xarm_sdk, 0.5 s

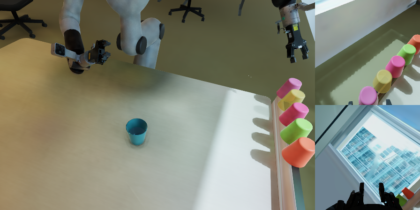R 396 96 267, 27 77 58, 70 26 -67, 30. L 81 801 232, 50 50 -70, 70 -71 0, 69. Camera 919 454 619, -67 -19 -72, -33 94 5
right.set_servo_cartesian([395.5, 96.4, 266.8, -48.9, -27.8, -41.3])
right.set_gripper_position(369)
left.set_servo_cartesian([80.6, 801.1, 231.8, -179.7, -45.4, 44.5])
left.set_gripper_position(840)

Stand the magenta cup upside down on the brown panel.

finish()
